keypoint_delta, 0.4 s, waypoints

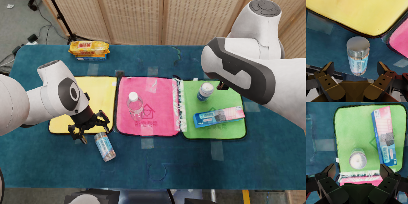R 249 658 358, 0 100 0, -7 0 -100, 85. L -228 774 156, 26 83 -49, 88 0 47, 85. Camera 849, 0 93 36, 100 0 0

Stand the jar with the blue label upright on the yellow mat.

R500500500500500504500500495 L515548479509497501502498494
